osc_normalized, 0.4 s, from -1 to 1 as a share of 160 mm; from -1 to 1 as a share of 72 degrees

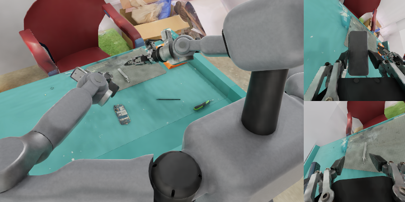R 701 -29 104, 67 49 -56, 24 -85 -47, 74. L 608 142 133, 70 -34 -63, 17 -77 61, 54. Camera -210 388 877, 61 -35 -71, -50 -87 0

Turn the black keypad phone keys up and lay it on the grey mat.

[-0.325, -0.146, 0.352, 0.357, -0.086, 0.149, -0.70, 0.064, -0.520, 0.343, -0.288, -0.222, -0.224, 0.17]
